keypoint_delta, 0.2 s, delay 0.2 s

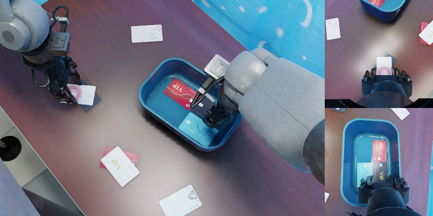R 130 819 325, -8 98 19, 61 -10 79, 61. L -218 831 383, 18 98 -2, -8 0 -100, 53. Camera 846, 0 93 38, 100 0 0

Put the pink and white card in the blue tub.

R499455498502499504496501497 L509464499499499509501499487
